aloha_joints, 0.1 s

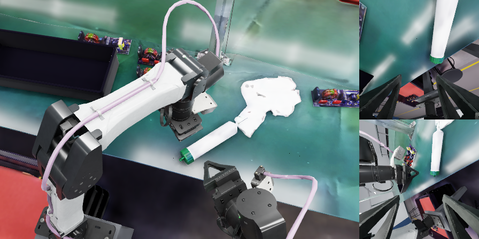R joints 38 34 36 -39 -2 84, 183 -77 208, 60 52 -61, -40 -46 -79, 79. L joints -31 116 99 -78 -1 11, 311 42 125, -7 6 -100, -68 -74 1, 66. Camera 62 -32 799, 37 10 -92, 26 -97 0
[-0.550, 2.020, 1.722, -1.367, -0.011, 0.191, 0.73, 0.668, 0.599, 0.621, -0.676, -0.040, 1.458, 0.88]

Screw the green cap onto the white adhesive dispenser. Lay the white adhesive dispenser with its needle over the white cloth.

done
